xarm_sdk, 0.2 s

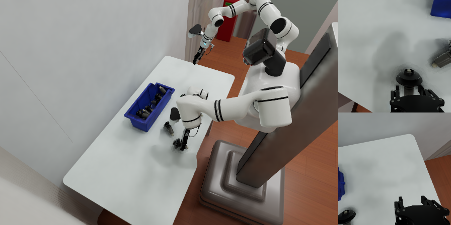R 387 -368 162, 24 -11 -97, -27 -96 4, 52. L 269 190 30, 7 29 -96, 29 -92 -25, 52. Camera 127 691 971, 25 -56 -79, -92 -40 0
right.set_servo_cartesian([387.3, -367.6, 162.2, 177.7, -15.0, -15.3])
right.set_gripper_position(709)
left.set_servo_cartesian([268.8, 189.9, 30.4, -165.1, -8.5, 15.0])
left.set_gripper_position(707)

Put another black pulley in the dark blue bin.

right.set_servo_cartesian([387.2, -367.4, 162.0, 177.7, -14.9, -15.3])
right.set_gripper_position(706)
left.set_servo_cartesian([269.6, 190.9, 26.2, -165.1, -8.5, 15.4])
left.set_gripper_position(153)
